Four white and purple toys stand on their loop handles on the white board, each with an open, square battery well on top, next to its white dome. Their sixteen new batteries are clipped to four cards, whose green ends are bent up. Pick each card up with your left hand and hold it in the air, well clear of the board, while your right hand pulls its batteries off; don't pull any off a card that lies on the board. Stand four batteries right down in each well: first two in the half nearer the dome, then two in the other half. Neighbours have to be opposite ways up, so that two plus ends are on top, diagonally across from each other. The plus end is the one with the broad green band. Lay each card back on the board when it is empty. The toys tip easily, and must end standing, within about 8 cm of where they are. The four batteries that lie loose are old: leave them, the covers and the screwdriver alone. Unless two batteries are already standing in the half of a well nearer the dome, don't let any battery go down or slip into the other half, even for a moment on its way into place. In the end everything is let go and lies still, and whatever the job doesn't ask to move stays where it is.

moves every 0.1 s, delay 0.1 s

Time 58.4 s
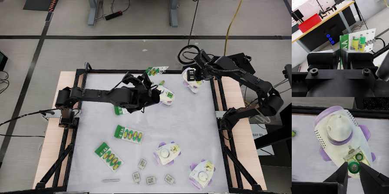C566 R580712374500592538600498504013 L504678359522521595583547471001

R499505501
R499505500
R500505500
R501505500
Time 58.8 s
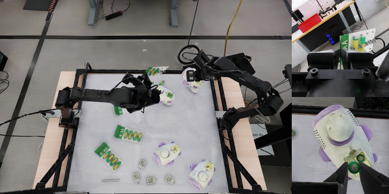C566 R579714375500592539600498504013 L504678359522521595583547471001

R501505500
R500504500
R500504500
R500504500
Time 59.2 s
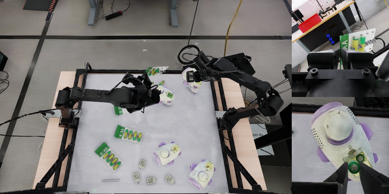C566 R580716375500592538600498504013 L504678359522521595583547471001

R500505500
R500503500
hold
hold
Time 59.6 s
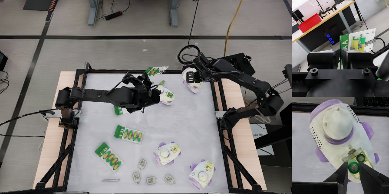C566 R580718375500592538600498504013 L504678359522521595583547471001

hold
R500505501
R500512501
R500512500
R500509500
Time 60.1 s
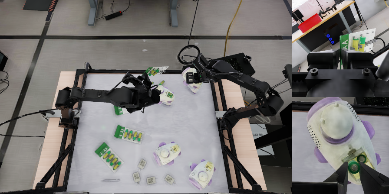C566 R580720375500592539600498504013 L504678359522521595583547471001

R501504500500500500514
R500501500500500501507
R500500500500500500505
hold
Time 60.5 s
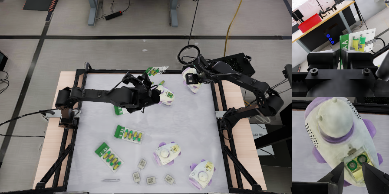C566 R580722375500592539600499504021 L504678359522521595583547471001

hold
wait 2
R498491500
R498481500500500501500
R480473499501497506500
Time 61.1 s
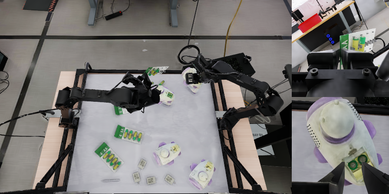C566 R579719375500592539600499505020 L504678359522521595583547471001

R463470497503494510500
R448469492503491514500
R444470489502490515500
R442469485501490516500
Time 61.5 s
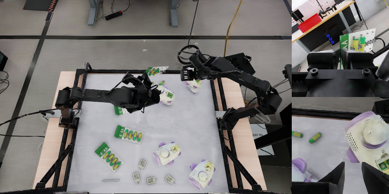C566 R564708373483590541598512513020 L504678359522521595583547471001

R442469482500489515500
R445470479499489515500
R445470476499489515500
R451472477498490514500
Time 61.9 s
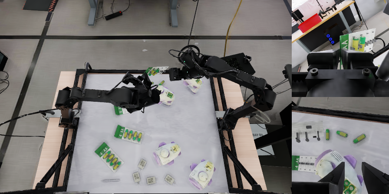C566 R541696367459583537590533527020 L504678359522521595583547471001

R455473478498491512500
R467481489499494508500
R476486496499495505500
R489494501499498502500
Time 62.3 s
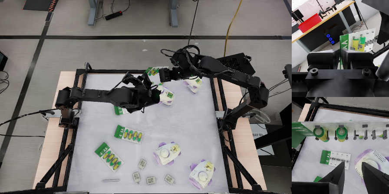C566 R524687360443577530581546536020 L504678359522521595583547471001

R497498500
hold
hold
hold
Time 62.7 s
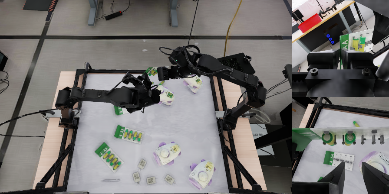C566 R523686360442576529580547537020 L504678359522521595583547471001

hold
R495501504
R491500508
R490499511500499501500
R492497513
R494498511
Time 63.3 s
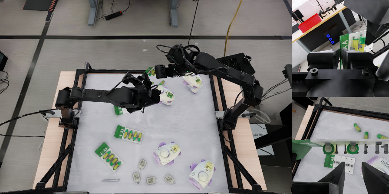C566 R520686364442576529580548536020 L504678359522521595583547471001

R495498510
R497499508
R498499506
R499499503499500500481
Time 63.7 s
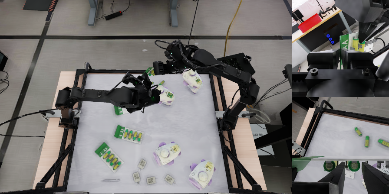C566 R518686368441576529580548537020 L504678359522521595583547471001

R499500500499500500481
R500500500500500500489
R500500500500500500489
R500501500500500500489
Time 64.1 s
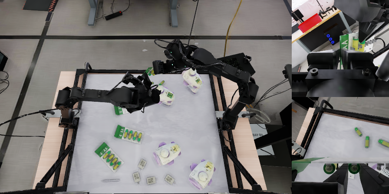C566 R518686368441576528580548536013 L504678359521521595583547471001

R501501498
R502501495
R509503488
R515506482500501499490
R533514491501504494490
